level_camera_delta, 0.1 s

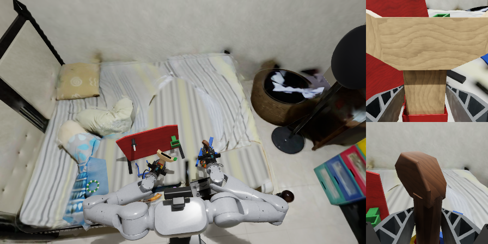R 128 1113 536, -13 24 96, 99 2 13, 23. L -186 1303 505, 28 43 86, 88 25 -41, 44. Camera 1524, -2 84 55, 100 2 0

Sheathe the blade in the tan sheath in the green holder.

R477478505500498507477 L500500500500500500456
